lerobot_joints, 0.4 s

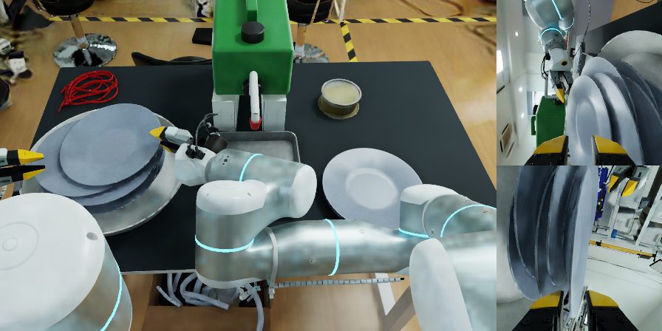R joints -14 49 -80 110 -13 134 -130, 722 224 131, 50 82 -29, -4 35 93, 24. L joints 90 104 43 94 4 17 129, 637 467 146, 39 -90 -22, -14 18 -97, 24. Camera 57 38 845, 63 -2 -78, -2 -100 1
{"right_j1.pos": -14.5, "right_j2.pos": 49.1, "right_j3.pos": -80.0, "right_j4.pos": 110.3, "right_j5.pos": -13.3, "right_j6.pos": 133.7, "right_j7.pos": -130.3, "right_grip.pos": 17, "left_j1.pos": 90.3, "left_j2.pos": 103.9, "left_j3.pos": 43.1, "left_j4.pos": 94.2, "left_j5.pos": 3.6, "left_j6.pos": 16.9, "left_j7.pos": 128.9, "left_grip.pos": 17}

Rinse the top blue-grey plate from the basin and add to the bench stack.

{"right_j1.pos": -13.2, "right_j2.pos": 48.8, "right_j3.pos": -80.6, "right_j4.pos": 108.9, "right_j5.pos": -13.0, "right_j6.pos": 133.3, "right_j7.pos": -130.6, "right_grip.pos": 17, "left_j1.pos": 90.3, "left_j2.pos": 103.9, "left_j3.pos": 43.1, "left_j4.pos": 94.2, "left_j5.pos": 3.6, "left_j6.pos": 16.9, "left_j7.pos": 128.9, "left_grip.pos": 17}
